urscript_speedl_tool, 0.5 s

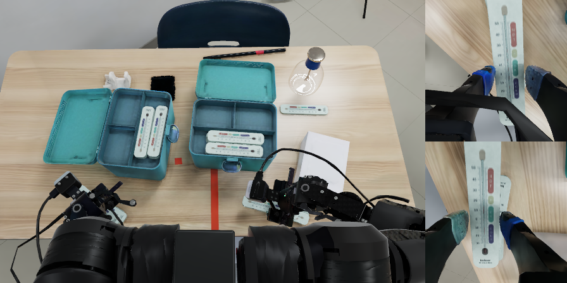R 143 826 154, -23 97 6, 26 0 97, 30. L -291 804 151, -24 94 24, 69 -1 72, 32. Camera 888, -1 93 37, 100 1 0

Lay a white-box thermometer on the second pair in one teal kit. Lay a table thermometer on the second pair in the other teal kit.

speedl(in_tool([0.086, 0.033, -0.094, -0.01, -0.05, -0.17]), a=5) # right
rq_move(205) # right
speedl(in_tool([0.039, 0.052, -0.152, -0.18, -0.04, 0.67]), a=5) # left
rq_move(203) # left
